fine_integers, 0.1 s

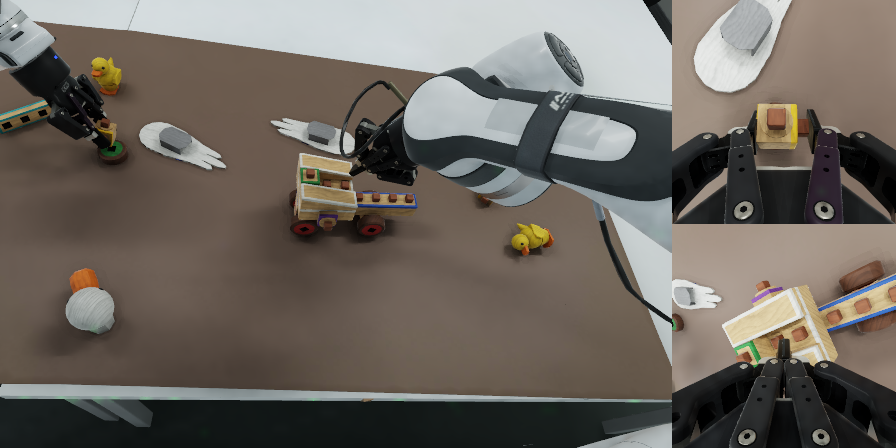R 460 -123 165, 22 45 -87, -37 -78 -50, 0. L 572 319 57, -17 -53 -83, -97 -5 23, 43. Camera 8 11 714, 52 -15 -84, -2 -99 16
46026,-12317,16461,-25630,5770,-1562,0,57247,31928,5668,19344,-17128,3192,4333

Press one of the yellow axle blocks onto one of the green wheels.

46036,-12310,16455,-25630,5772,-1558,0,57218,31100,5674,19420,-16866,3690,327
